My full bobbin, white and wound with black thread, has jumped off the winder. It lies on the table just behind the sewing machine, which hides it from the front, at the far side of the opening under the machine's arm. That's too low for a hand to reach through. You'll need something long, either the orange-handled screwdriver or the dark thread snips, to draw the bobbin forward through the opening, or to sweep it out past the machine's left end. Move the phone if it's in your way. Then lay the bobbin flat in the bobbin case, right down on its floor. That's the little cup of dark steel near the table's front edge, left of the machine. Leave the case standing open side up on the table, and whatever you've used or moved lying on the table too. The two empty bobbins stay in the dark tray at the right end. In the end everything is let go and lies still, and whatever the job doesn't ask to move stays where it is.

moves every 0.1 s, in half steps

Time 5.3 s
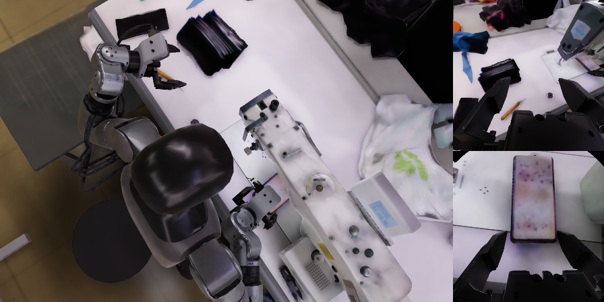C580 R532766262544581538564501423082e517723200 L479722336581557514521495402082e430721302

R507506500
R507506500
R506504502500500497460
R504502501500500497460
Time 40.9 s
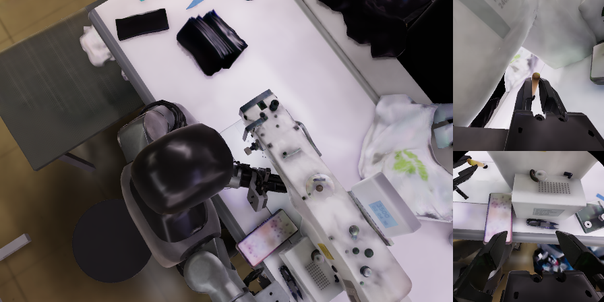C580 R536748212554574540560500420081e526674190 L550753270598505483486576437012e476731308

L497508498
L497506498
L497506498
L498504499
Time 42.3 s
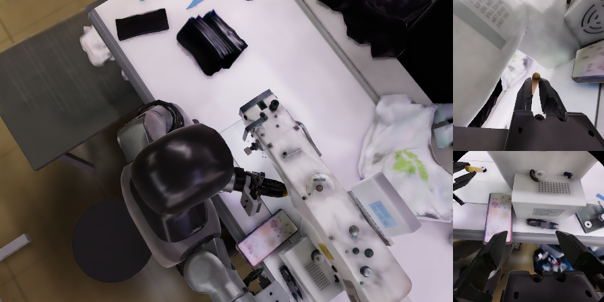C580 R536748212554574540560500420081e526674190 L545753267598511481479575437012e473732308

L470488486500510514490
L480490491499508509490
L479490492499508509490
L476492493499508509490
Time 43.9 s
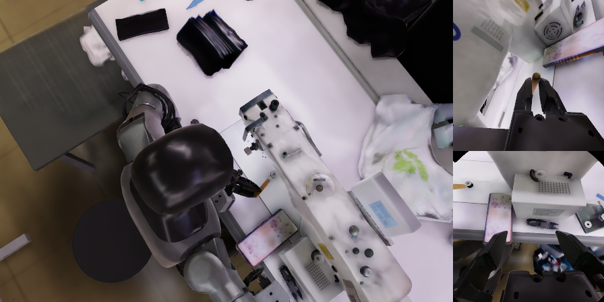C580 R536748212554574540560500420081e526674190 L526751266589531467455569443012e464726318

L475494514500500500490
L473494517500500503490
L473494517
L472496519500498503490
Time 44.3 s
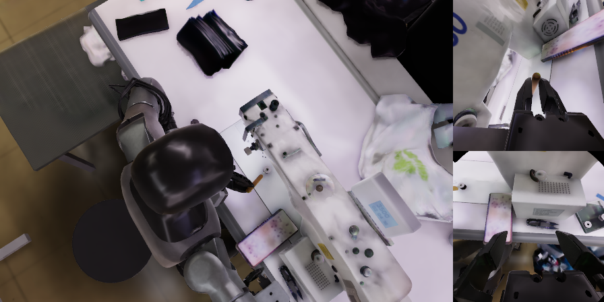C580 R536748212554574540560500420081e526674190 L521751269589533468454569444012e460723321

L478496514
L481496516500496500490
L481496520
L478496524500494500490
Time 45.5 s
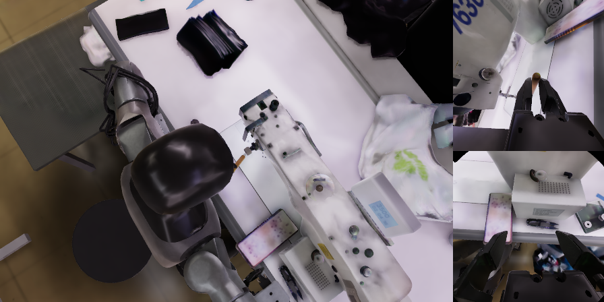C580 R536748212554574540560500420081e526674190 L511751282590537477457569442012e450712326

L484494518498494499490
L484494518498494499490
L481496523500492500490
L479498527500490500490
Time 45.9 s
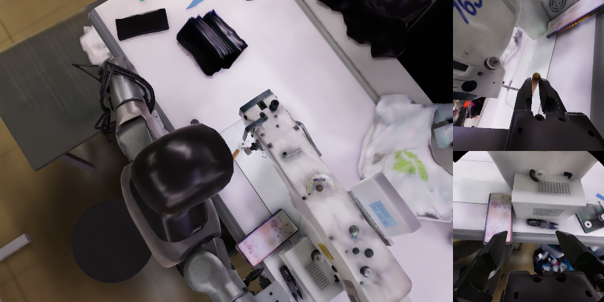C580 R536748212554574540560500420081e526674190 L507751285591538481459569440012e448708327

L479496527500490500490
L482496522500492500490
L481496523500490500490
L480496525497488500490
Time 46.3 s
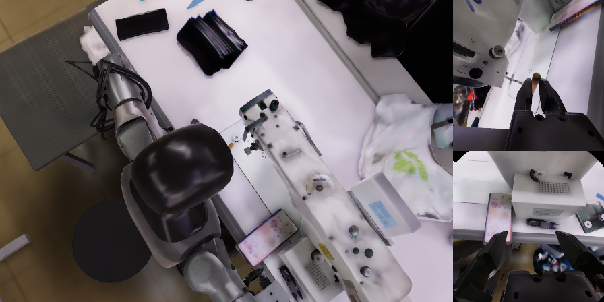C580 R536748212554574540560500420081e526674190 L504751289591538486461569439012e446705327

L479496529499486502490
L480496528499488502490
L485498521500490500490
L485498521498490499490
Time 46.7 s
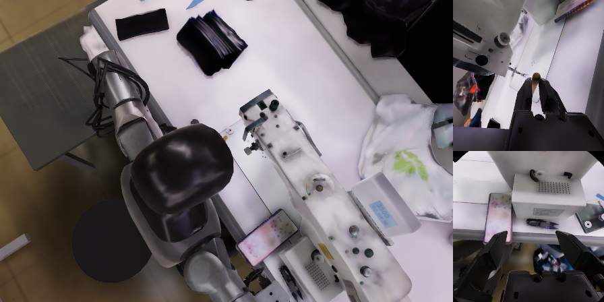C580 R536748212554574540560500420081e526674190 L501751293592539491464569437012e444701327

L485498521498490499490
L484496523499490502490
L486496520499490502490
L487496518500492500490
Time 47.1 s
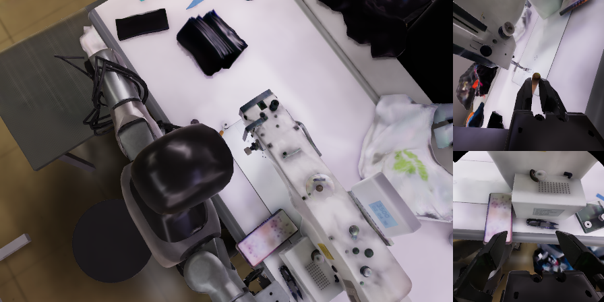C580 R536748212554574540560500420081e526674190 L499751297592540496467569435012e444699327

L490496515498492499490
L488498516500492500490
L490498515500492500490
L492498511
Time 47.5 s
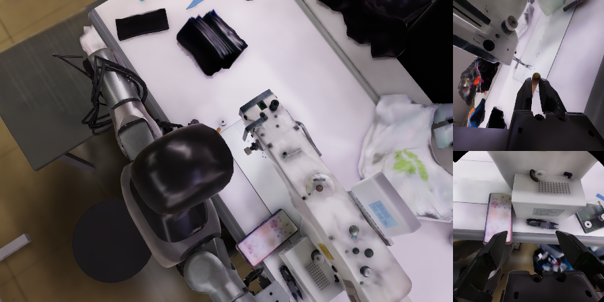C580 R536748212554574540560500420081e526674190 L497751299592540499469569434012e443698327

L495488507
L497478505
L500470497507498497490
L503470490513498495490
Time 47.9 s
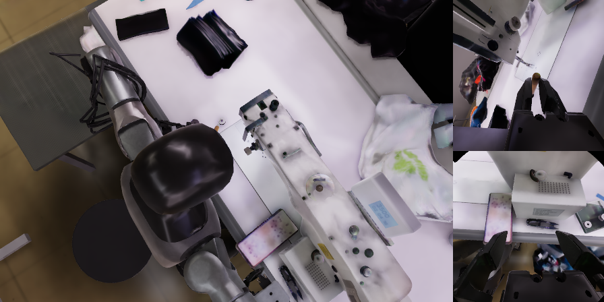C580 R536748212554574540560500420081e526674190 L497749299591541501469570436012e443696327

L504476491512500494490
L504484498506500495490
L502490501
L500492500
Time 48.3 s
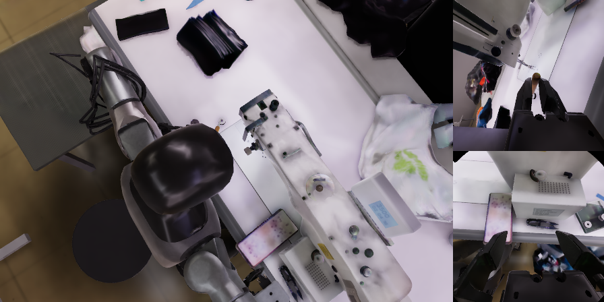C580 R536748212554574540560500420081e526674190 L497748298591540502469573438012e442697327

L500492500
L502492501
L502494501
hold
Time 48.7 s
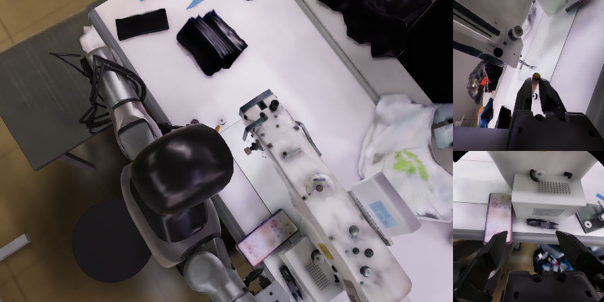C580 R536748212554574540560500420081e526674190 L497747298592539502470573439012e442696327

hold
hold
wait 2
L493504510504502505490
L488506521508506513490
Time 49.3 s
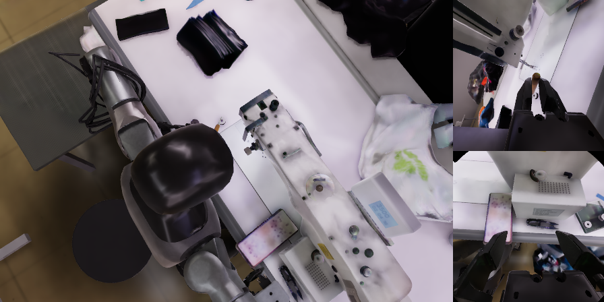C580 R536748212554574540560500420081e526674190 L497747299591540502469574440012e442695327

L486510527510508517490
L486514527509508519490
L490512517505504513490
L489512522507504515490
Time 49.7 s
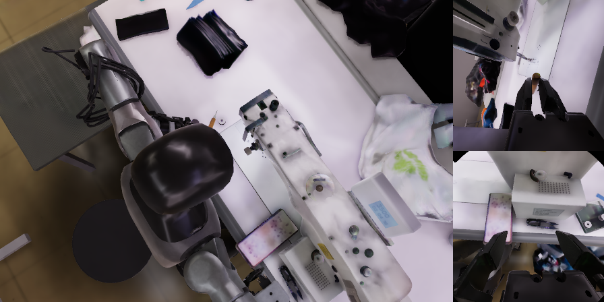C580 R536748212554574540560500420081e526674190 L494748303587549500459573446012e443688327

L487512525508504516490
L485512531512506518490
L485514531512506518490
L491510523508504513490
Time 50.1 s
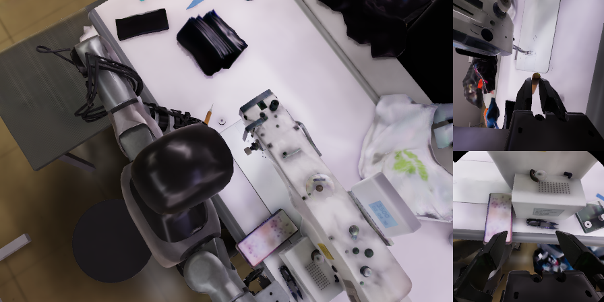C580 R536748212554574540560500420081e526674190 L492749308582557501451572452012e443683326

L488510524507504515490
L486512527508506516490
L484514533512506518490
L486514534512506518490
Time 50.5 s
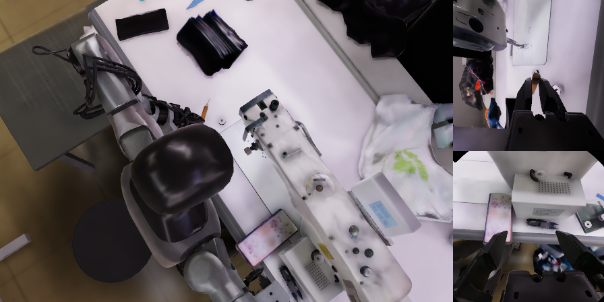C580 R536748212554574540560500420081e526674190 L489751312577564500442570458012e443679325

L490510527508504513490
L489510526510504514490
L486512530510504517490
L483512537515504520490
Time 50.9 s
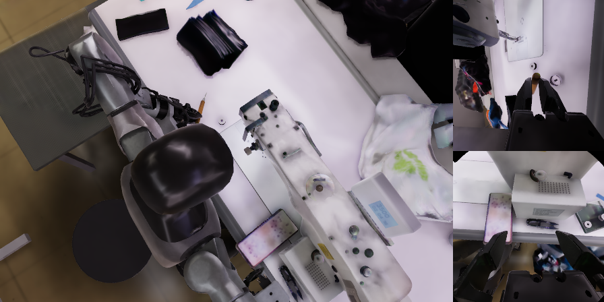C580 R536748212554574540560500420081e526674190 L487752315571571501434566464012e443676324

L483512537514504518490
L484512536516504519490
L482512539518504520490
L482512539518506523490
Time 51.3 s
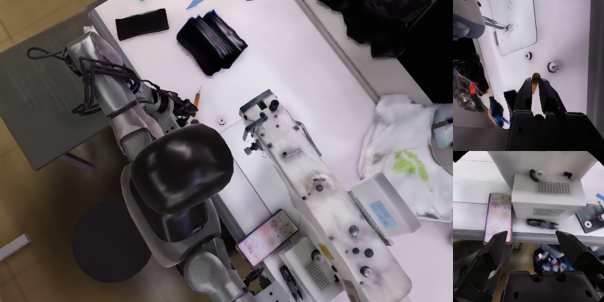C580 R536748212554574540560500420081e526674190 L484754320562578505426561471012e443674324

L485510531516504519490
L484510533519504518490
L483510534522504521490
L483510534523504523490
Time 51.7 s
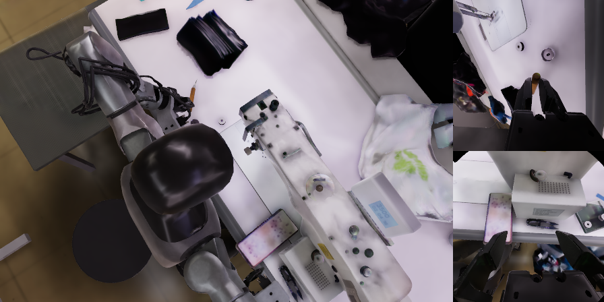C580 R536748212554574540560500420081e526674190 L481756324552584511418553479012e443674323

L480510535526504526490
L478512534527504527490
L485510528524504522490
L483510527528502522490
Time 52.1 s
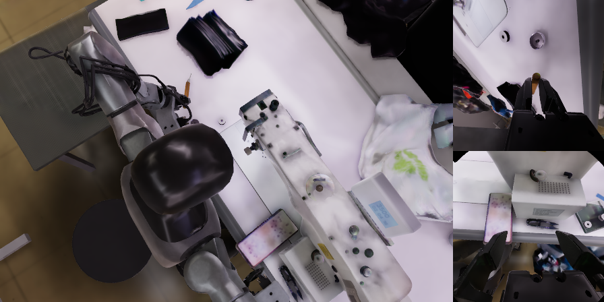C580 R536748212554574540560500420081e526674190 L478758328540589520410543488012e443676324

L480510528533502526490
L476512530535502530490
L476510534537500531490
L484504530528500520490
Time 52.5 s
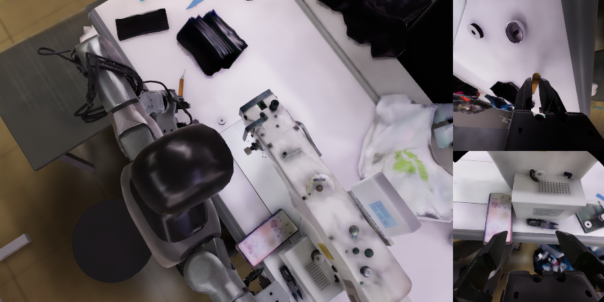C580 R536748212554574540560500420081e526674190 L474761330524591535404527496012e443684327

L487506528523500516490
L481514526518500520490
L480522525518500523490
L484514523516500519490
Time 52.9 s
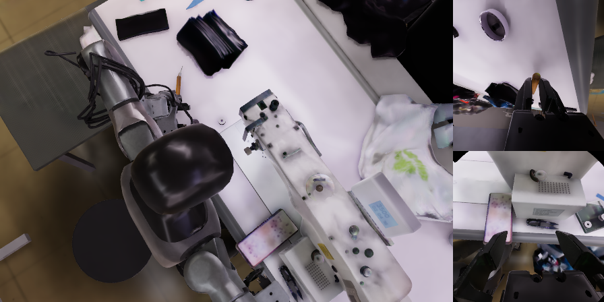C580 R536748212554574540560500420081e526674190 L471764332515589542401517499012e443691328

L493512517510500510490
L498512513508500503490
L499514509
L499510509
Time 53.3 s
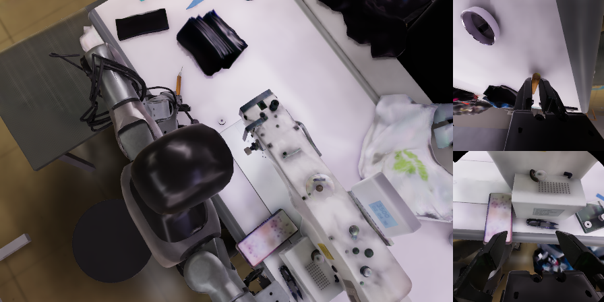C580 R536748212554574540560500420081e526674190 L471766333513589545401515501012e443694328

L496504509503498502524
L499500509502498501524
L500500507502498501517
L497502505
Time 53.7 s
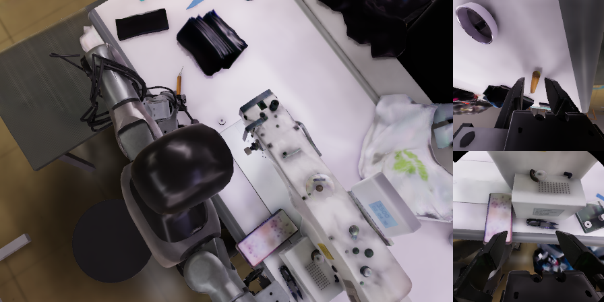C580 R536748212554574540560500420081e526674190 L471766333513588545401515501033e443695328

L497502505
L498502503
hold
L500490500493498500500
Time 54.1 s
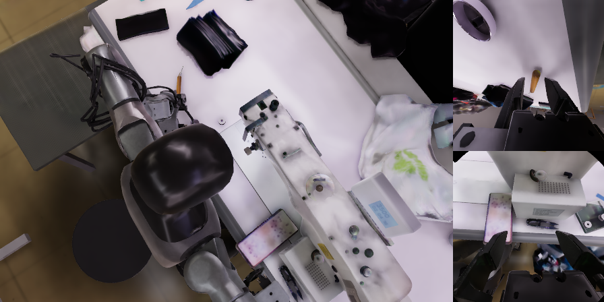C580 R536748212554574540560500420081e526674190 L471766334512588546401514500033e444693328

L502478497487498498500
L506468492481498496500
L511468488479498495500
L511474488481498496500
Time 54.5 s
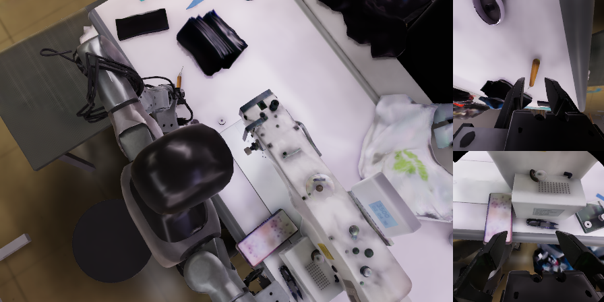C580 R536748212554574540560500420081e526674190 L471761335511592538401514497034e443684327

L517478483477492494500
L521478481477488491500
L523476482475484490500
L516486484482488494500
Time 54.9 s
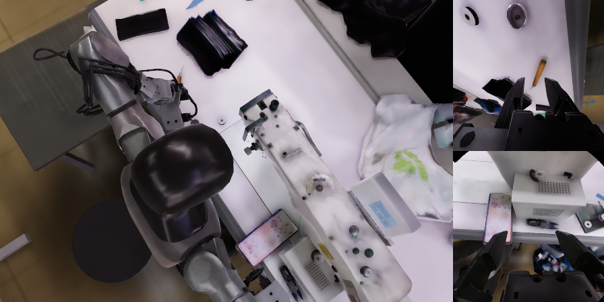C580 R536748212554574540560500420081e526674190 L474757332513595527402517487034e443677325

L518486486482488494500
L520482489481486492500
L523476489479482492500
L514486490485488494500
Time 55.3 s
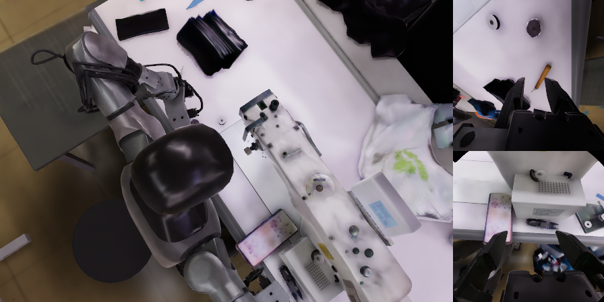C580 R536748212554574540560500420081e526674190 L477754330515597517405519477034e443673323

L508494496492494497500
hold
L501496506
L501496506
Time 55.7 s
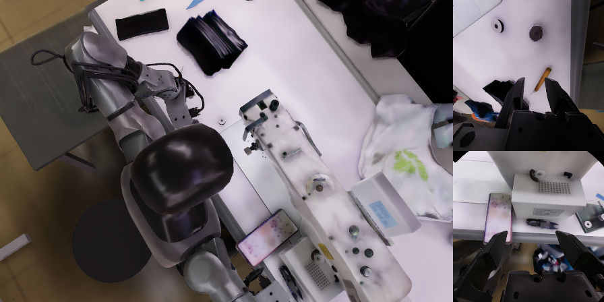C580 R536748212554574540560500420081e526674190 L477754330516598515405519475034e443673323

L501496506
L502498504
hold
hold
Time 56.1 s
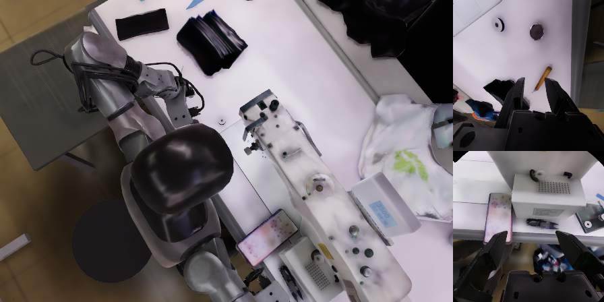C580 R536748212554574540560500420081e526674190 L478754330516598515405519475034e443673323

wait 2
L511502495492496497500
L521506488482490494500
L524510483476488493500
L526510481473488493500
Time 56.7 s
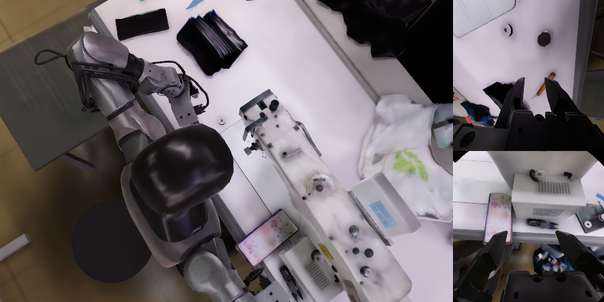C580 R536748212554574540560500420081e526674190 L481755329519598507407520468034e443675324

L526510481473486493500
L527508483473488493500
L526508484473488493500
L529508484471486492500
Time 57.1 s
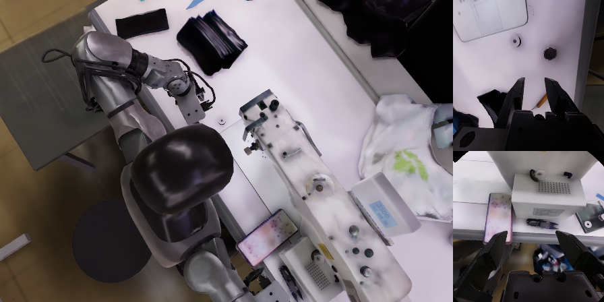C580 R536748212554574540560500420081e526674190 L485756326522597493411518458034e444678326

L529506484474486491500
L529506484474486491500
L530506482474488491500
L529506484476488493500
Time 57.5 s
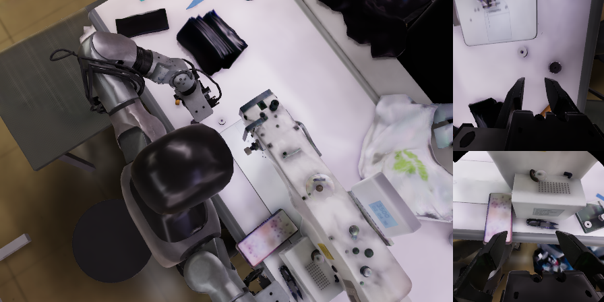C580 R536748212554574540560500420081e526674190 L490758323528594480415514448034e445682328

L526504487477488491500
L526504487479488492500
L525504486479488492500
L521504488482490494500
